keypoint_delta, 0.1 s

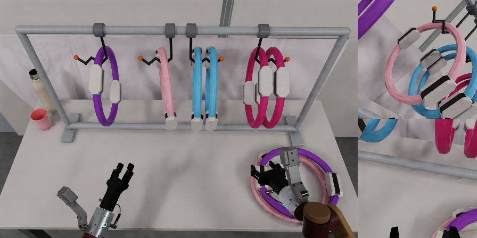R 259 834 457, -24 48 84, 96 3 26, 55. L -175 809 445, 34 -19 92, 66 -64 -38, 55. Camera 1008, -1 79 62, 100 1 0

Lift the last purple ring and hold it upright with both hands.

R531514474495520483503519490 L500500500503497498497503501
